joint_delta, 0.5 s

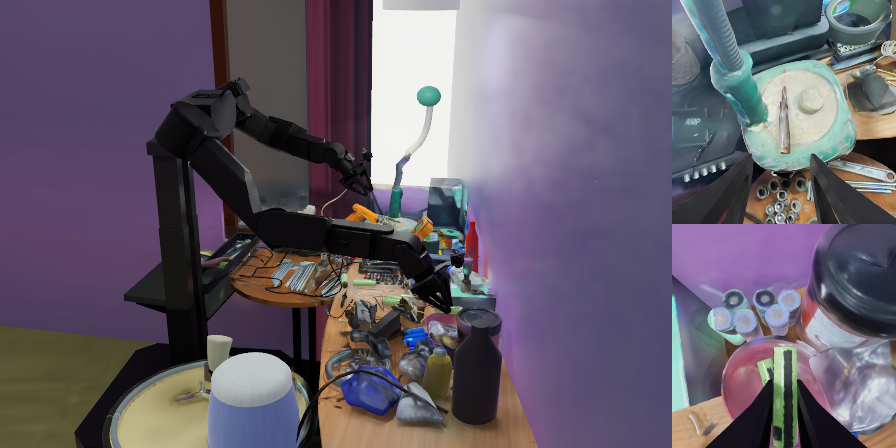R joints -52 21 15 -36 -24 -9 49, 683 -415 94, 59 -19 -78, -29 -96 1, 17. L joints 26 -60 -45 112 54 23 -46, 447 303 154, 68 -14 -71, -31 -94 -11, 44. Camera 570 -1825 810, -10 93 -34, 99 11 0

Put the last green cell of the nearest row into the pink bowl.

R497497500503499501499483 L500500500500500500500501
